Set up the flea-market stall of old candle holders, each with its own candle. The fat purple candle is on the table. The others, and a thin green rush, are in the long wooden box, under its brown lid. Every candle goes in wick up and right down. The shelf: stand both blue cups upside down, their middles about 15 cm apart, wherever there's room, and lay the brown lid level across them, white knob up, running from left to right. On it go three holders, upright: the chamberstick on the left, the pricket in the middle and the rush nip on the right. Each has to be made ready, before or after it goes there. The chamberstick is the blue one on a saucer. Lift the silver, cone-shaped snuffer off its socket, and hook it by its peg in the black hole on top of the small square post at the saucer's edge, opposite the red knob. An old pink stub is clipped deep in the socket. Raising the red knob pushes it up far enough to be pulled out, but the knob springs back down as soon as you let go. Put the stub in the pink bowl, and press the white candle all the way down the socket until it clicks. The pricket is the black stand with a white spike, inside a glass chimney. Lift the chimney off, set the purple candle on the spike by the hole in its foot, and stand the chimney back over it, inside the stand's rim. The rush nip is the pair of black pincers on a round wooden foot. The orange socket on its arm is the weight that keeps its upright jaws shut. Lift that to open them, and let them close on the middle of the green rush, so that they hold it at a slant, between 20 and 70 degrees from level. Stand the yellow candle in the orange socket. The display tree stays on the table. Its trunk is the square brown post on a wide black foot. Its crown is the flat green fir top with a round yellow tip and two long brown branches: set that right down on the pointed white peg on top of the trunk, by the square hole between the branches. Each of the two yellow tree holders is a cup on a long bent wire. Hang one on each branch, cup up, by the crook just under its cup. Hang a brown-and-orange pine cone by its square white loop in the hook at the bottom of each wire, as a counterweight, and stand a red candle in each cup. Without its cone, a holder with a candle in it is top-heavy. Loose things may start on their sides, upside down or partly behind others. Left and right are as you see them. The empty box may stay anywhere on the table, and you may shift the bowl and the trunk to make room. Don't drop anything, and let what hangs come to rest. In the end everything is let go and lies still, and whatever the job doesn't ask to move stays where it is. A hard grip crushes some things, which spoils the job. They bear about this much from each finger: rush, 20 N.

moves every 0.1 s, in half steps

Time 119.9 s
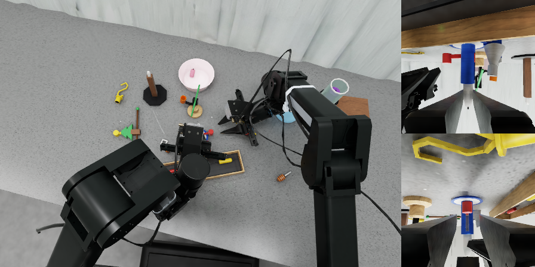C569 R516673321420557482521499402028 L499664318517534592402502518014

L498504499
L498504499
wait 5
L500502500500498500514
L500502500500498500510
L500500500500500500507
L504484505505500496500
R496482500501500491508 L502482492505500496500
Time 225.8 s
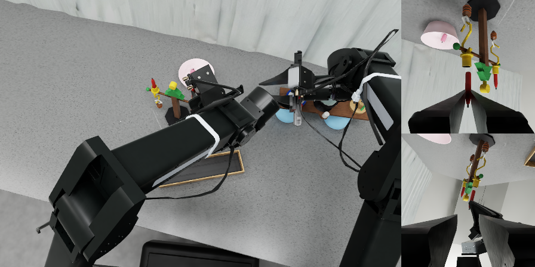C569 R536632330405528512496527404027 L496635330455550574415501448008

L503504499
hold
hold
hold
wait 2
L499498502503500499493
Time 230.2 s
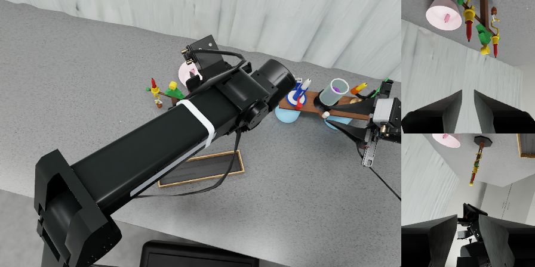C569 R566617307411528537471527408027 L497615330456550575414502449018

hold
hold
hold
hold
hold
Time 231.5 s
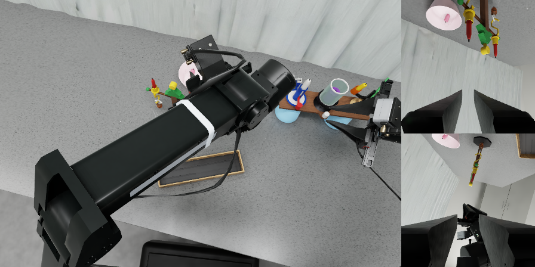C569 R566617307411528536471527408027 L497615330456550575414502449018

done
